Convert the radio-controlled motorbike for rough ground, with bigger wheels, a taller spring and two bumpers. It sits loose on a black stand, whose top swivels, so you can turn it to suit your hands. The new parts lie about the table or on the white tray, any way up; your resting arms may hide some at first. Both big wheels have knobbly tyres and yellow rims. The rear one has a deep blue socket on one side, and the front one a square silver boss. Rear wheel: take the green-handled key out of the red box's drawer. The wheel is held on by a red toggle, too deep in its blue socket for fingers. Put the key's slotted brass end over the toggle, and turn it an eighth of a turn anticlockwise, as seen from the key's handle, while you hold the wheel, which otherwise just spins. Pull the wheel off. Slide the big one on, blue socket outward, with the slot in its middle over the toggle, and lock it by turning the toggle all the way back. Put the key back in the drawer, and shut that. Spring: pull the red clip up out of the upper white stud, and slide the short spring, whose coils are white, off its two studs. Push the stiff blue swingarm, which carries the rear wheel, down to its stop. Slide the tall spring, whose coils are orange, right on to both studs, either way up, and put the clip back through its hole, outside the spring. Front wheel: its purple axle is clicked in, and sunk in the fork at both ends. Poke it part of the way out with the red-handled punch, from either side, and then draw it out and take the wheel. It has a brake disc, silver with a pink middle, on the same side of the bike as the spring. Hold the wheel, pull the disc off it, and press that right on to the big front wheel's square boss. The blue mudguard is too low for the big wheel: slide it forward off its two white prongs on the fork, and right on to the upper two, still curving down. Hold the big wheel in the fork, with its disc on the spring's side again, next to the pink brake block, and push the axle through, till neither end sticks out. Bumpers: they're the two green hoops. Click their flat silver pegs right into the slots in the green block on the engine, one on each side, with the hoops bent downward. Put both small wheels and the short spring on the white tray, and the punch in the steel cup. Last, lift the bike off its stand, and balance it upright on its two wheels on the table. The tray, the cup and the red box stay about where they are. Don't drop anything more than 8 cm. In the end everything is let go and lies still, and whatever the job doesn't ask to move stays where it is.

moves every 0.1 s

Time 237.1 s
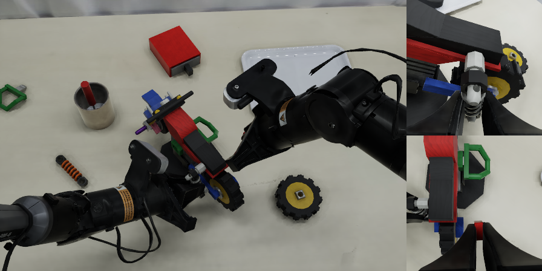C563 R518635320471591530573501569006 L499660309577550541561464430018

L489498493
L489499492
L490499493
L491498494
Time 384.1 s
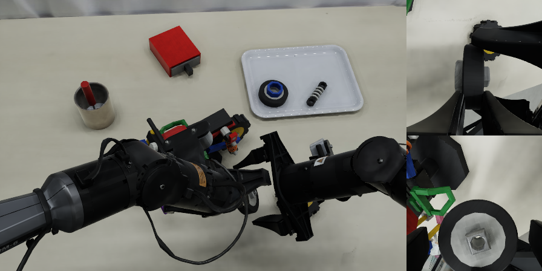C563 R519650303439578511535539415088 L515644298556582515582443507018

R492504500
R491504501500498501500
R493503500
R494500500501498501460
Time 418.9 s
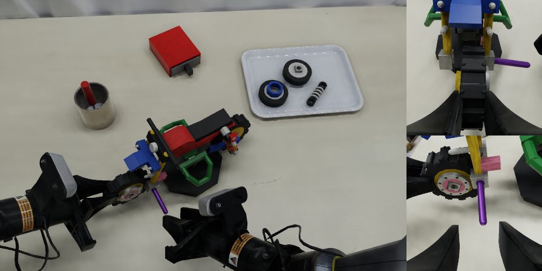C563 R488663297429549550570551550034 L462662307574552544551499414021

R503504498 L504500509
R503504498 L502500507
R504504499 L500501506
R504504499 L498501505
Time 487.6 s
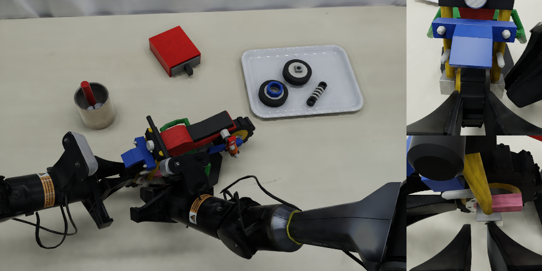C563 R476666309432559544574551544014 L468663316574552542548502412021

R506490485 L501498498
R509486481
R510485477
R509495480498499497500
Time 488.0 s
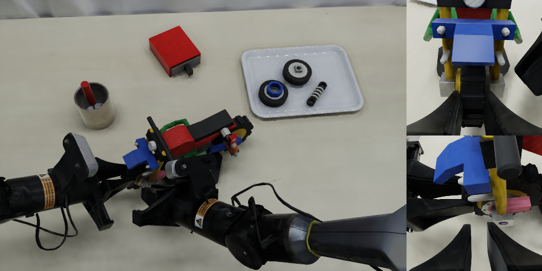C563 R477659306431555547573553544014 L469663315575552541548500412021

R507505485497498495500 L499499502
R505511489496498495500 L499499502
R504512489496498495500 L499499502
R503511490496498496500 L499499502
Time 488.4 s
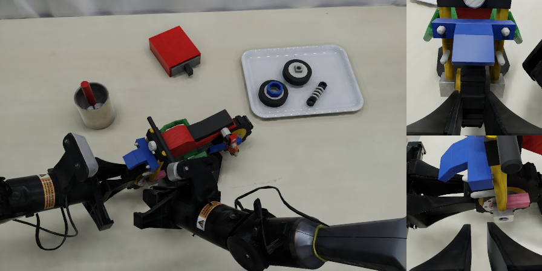C563 R478658305432556547573552544014 L469663315575552541548500412021

R503511490497498496500 L499499502
R503510490497498496500 L499499502
R503510490497497496500 L499499502
R503510491497497496500
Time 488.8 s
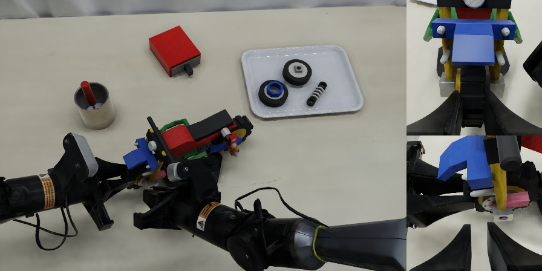C563 R478658305432556547573552544014 L469663315575552541548500412021

R503510491497498496500
R503510491496498496500
R503510491496498496500
R503510491497498496500
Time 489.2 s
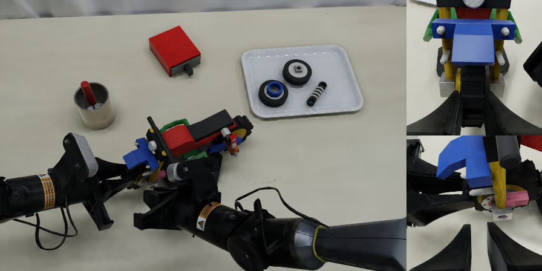C563 R478658305432557547574552543014 L469663315575552541547501412021

R503509491497498497500
R502509492497497497500
R502509491497497497500
R502509491497498497500
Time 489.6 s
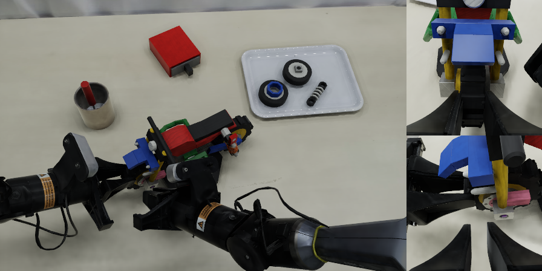C563 R478658305432556547573552544014 L469663315575552541547501412021

R503509492497498497500
R504509493497498497500
R503509492497498497500
R503509492497498497500
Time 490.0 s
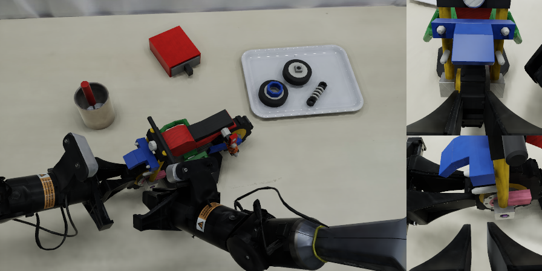C563 R478658305432556546573552544014 L469663315575552541547501412021

R503509492497498496500
R503509492497499497500
R513500485497498496500 L500500501501499501526
R524491480497498496500 L500500500501499501526
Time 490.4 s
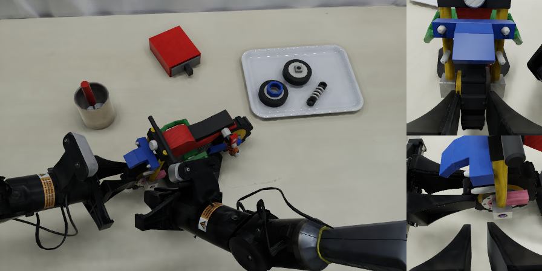C563 R479656304432556547573552544014 L469662316575551541548501412035

R522493479497498496500 L499501500500499501520
R524491482497497497500 L498504498
R526486484498495497500 L498506497
R525486485498494497500 L498506497
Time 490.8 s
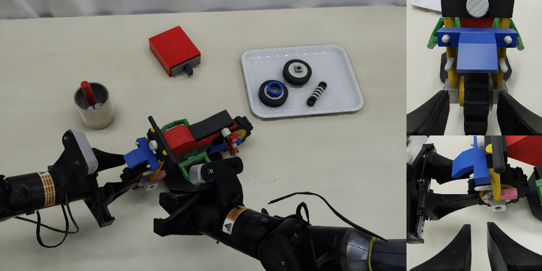C563 R487648301430555546572553546014 L469661316576550542548502412046

R527486495499494495500 L490501492
R530487504499495493500 L482496489
R532486509500494491500 L477494485
R522493503500494491500 L483499485497500502500
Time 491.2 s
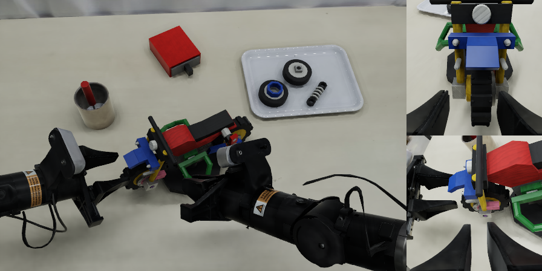C563 R496641304431556546572550548014 L465657315576549544548504412046

R523493505501495490500 L485502491498499504500
R527491508502496489500 L485502498500498505500
R533488513502497488500 L482501502501497506500
R524494507500498490500 L485503502500497506500
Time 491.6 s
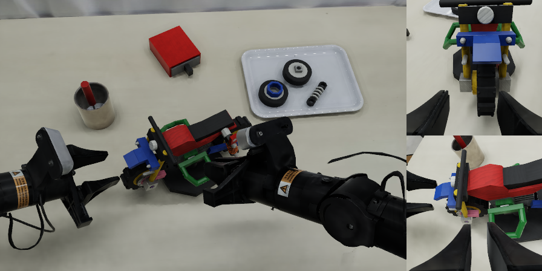C563 R504636309435559547575542551014 L461655315574549546549507413046

R527496506500499489500 L487504511502495507500
R532496507500500488500 L486504521504493509500
R539493510501501486500 L485504528507491512500
R528496505500500489500 L487505522505492510500
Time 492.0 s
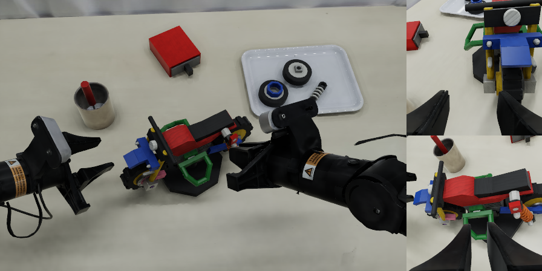C563 R514632314442563551580532551014 L458653322568551553552516416046

R530498503499500488500 L486503522505492510507
R535498504499502487500 L485501525505491510507
R542496505499503485500 L484499530507490511500
R531498502499502488500 L486501522505491509500
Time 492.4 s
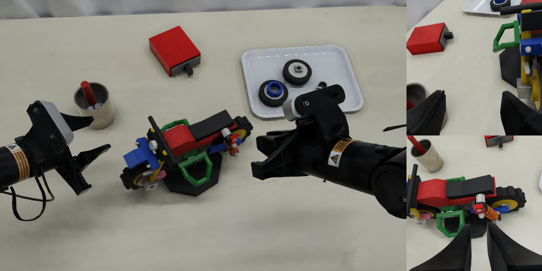C563 R524629317451568554584522549014 L455651330560551562557528422052

R532498500498502488500 L486500522504491510500
R537498500497504487500 L485498524504490510500
R544496500497505486500 L483495529505488511500
R533499498497504489500 L485499520503490509500
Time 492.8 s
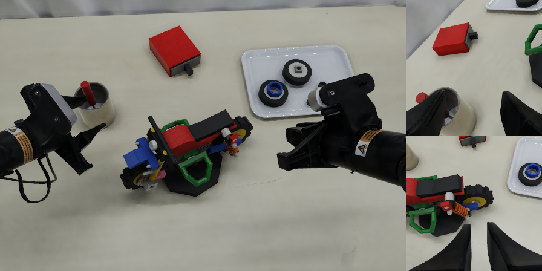C563 R535626320461572558589513544014 L452647339550550570560538430052

R534499496497504489500 L485497520503490509506
R538498495496505488500 L485494522503489510506
R545496494496507486500 L483490527504487511500
R533498494496505489500 L485495519502489509500
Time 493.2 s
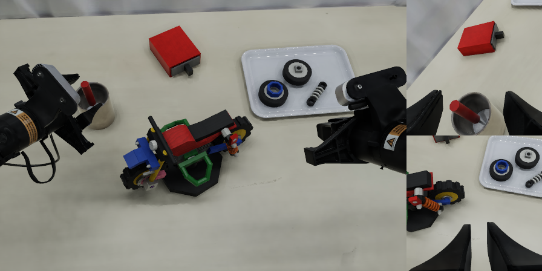C563 R547624320473575560592503538014 L449643347539549578563547438058

R519502494496503493500 L486492519500487509500
R508504494496501496500 L487487522499484509500
R505504495496500497500 L487486522499485509500
R504504495497500497500 L494485517495484508506
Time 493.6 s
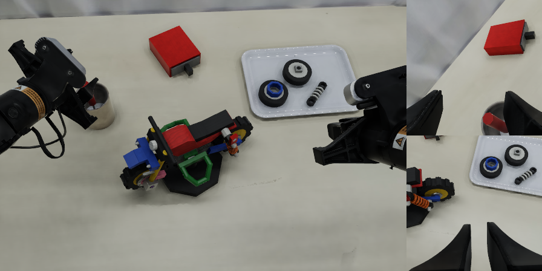C563 R549624320476576560593500537014 L447636355526549583566554448059

R504504495497500497500 L502485512490483507506
R503504495497500498500 L506490504488485505505
R502505495496500498500 L509499494486492503500
R502505495496500498500 L518507484481497501500
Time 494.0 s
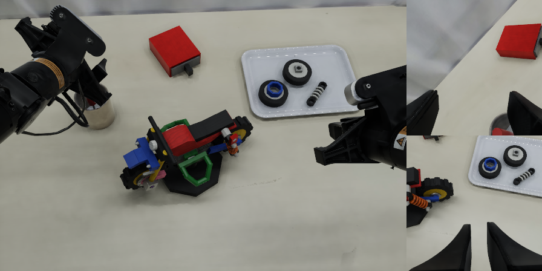C563 R550623320476576560593500537014 L452629358514555582571552453065

R502505495496500498500 L521510482481499500500
R502505495496500498500 L526510478480502500500
R502505495496500498500 L529513475480504500500
R502504496497500499500 L530515473480505500500
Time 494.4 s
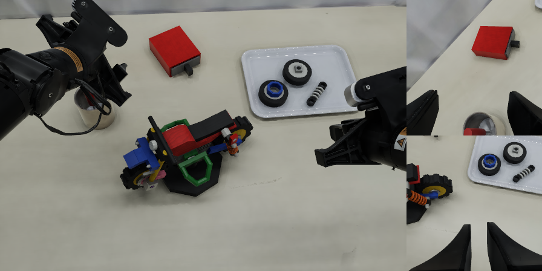C563 R550624319477577559593499537014 L462626354519566573571542443065

R501503498 L532518470480507500500
L532518468480508500500
L530518469481509500500
L530518467481510501500
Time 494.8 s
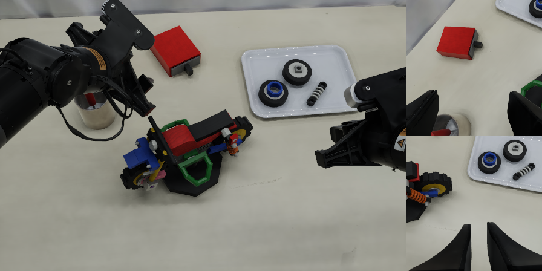C563 R550624319477578559593499537014 L474627346528575560567530432065

L531518465481511501500
L528518467482511501500
L527520465481512501500
L528522464481513502500
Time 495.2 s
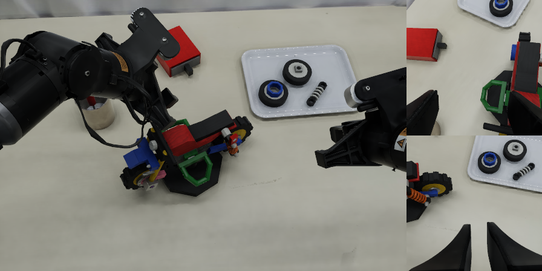C563 R550624319477578558593499537014 L484628339536581545560517422065

L524522466482511502500
L519528471483509504500
L513532476485508505500
L510534480486507505500
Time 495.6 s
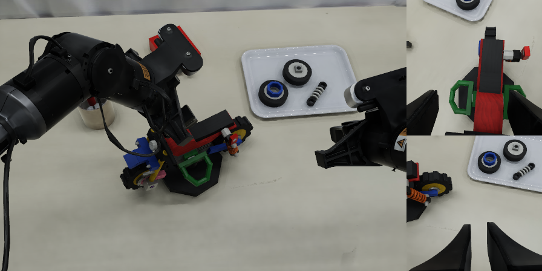C563 R550624319477578558593499537014 L492633332540586531552507415065

L506530482488506505500
L504526486491504504500
L503523489493503504500
L502522491494502504500
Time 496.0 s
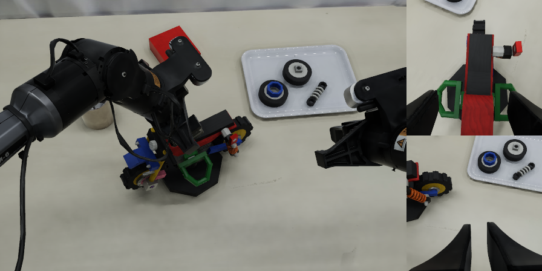C563 R550624319477578558593499537014 L494638331540588526550503413065

L501522493494502503500
L500522493494501503500
L500522493495501503500
L500522493495501503500
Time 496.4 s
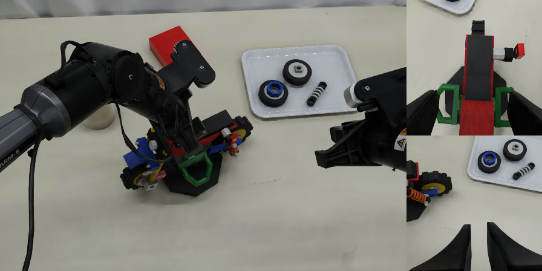C563 R550624319477578558593499537014 L496640332540588526550502413065

L499520492495502504500
L498518491494502504500
L497515491495502503500
L496514491495502503500
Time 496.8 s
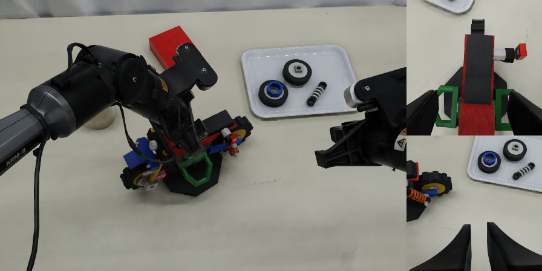C563 R550624319477578558593499537014 L496642332540588525550502413065

L496513491495501503500
L495514491495501503500
L495514491495501504500
L495513491495501504500
L496513491495501503500
L496513491495501504500
L495513491495501504500
L495513491495501504500
L495513491495501504500
L495513491495501504500
L495513491495501504500
L495513491495502504500
L495513491495502504500
L495512491495501503500
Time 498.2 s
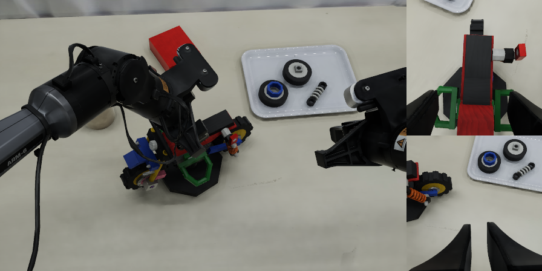C563 R550624319477578558593499537014 L497642332540588525550502413065

L495512492496501503500
L495511492496501503500
L496510492496501503500
L496509493496501503500
L496509493496501503500
L496509493496501503500
L496509493496501503500
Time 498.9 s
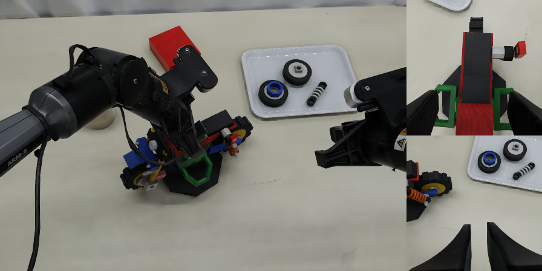C563 R550624319477578558593499537014 L496643331540589524549501413065

L496509493496502503500
L497508494497501502500
L497506496
L498505497
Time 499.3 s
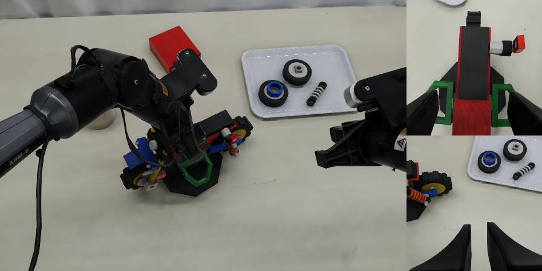C563 R550624319477578558593499537014 L496644330539589522549500413065

L498504497
L498503497
L499503498
L499503498
L499503498
L501509499
L504515501
L506520502
L507520502499501501500
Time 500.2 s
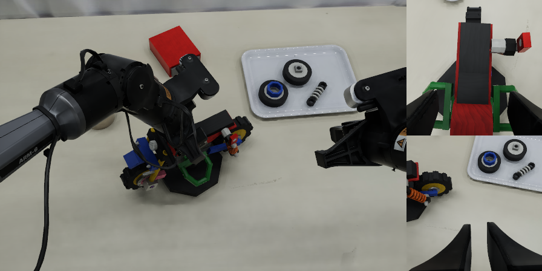C563 R550624319477578558593499537014 L497648331538590521549500413065

L506516502
L506512501
L505510501
L505509502
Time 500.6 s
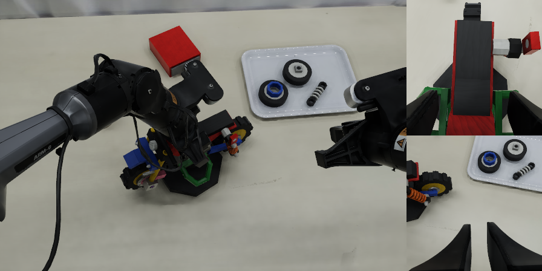C563 R550624319477578558593499537014 L498652331537591520549500413065

L505508502
L504509501
L504509501
L503506500500500500460
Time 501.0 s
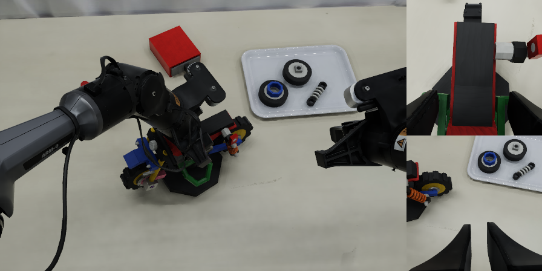C563 R550624319477578558593499537014 L499655332537590521549500413058

L502504499500500500460
L501503499500500500460
L501503499500500500463
L501502499500500500462
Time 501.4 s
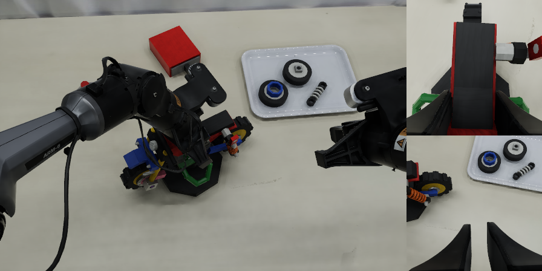C563 R550624319477578558593499537014 L499655332537590521548500413038

L501502499500500500462
L501503499
L501503499
L501502499
L501502499
L501502499
L501502499
L501502499
L501502499
L501502499
L501502499
L501502500
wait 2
L500495499
L500488499
L500488499
L500488499
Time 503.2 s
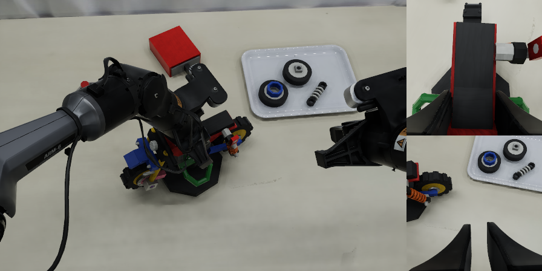C563 R550624319477578558593499537014 L499655332537591521548501412038

L500488499
L500487499
L500487500
L500486500
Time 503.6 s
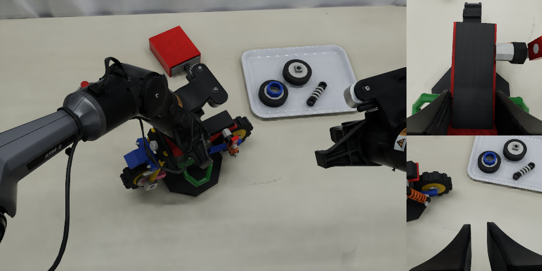C563 R550624319477578558593499537014 L499655332536591521548501412038

L500486500
L500486500
L500485499
L500484499
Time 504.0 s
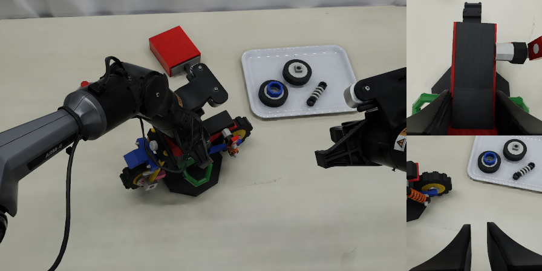C563 R550624319477578558593499537014 L499655332536591520548501412038

L500479500
L501473501
L501467501
L501463501501500497490
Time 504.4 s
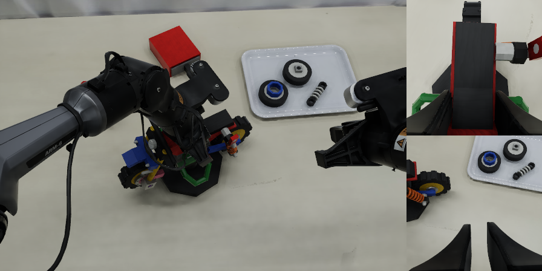C563 R550624319477578558593499537014 L499653331534592518548500412038

L501459501502500496490
L502456501502499496490
L503461502504499495490
L503467505505499495490
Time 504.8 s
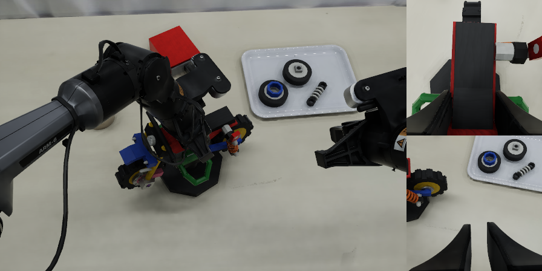C563 R550624319477578558593499537014 L499648330534593515548497412038

L502473506506500496490
L501476506505500496490
L502476507505500496490
L502476507505500496490
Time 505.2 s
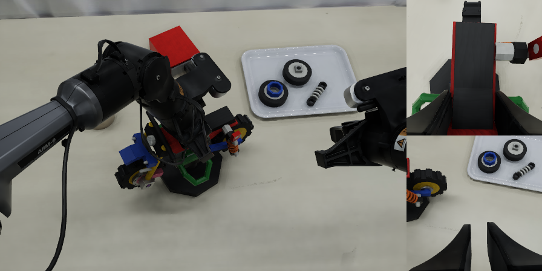C563 R550624319477578558593499537014 L499647329534593515548497412038

L502476507506500496490
L502477507506500496490
L502477507505500496490
L502477507505500496490
L501477507506500496490
L501477507506500496490
L501477507505500496490
L502477507505500496490
L501477507506500496490
L501477507506500496490
L502477507506500496490
L500500500500500500490
hold
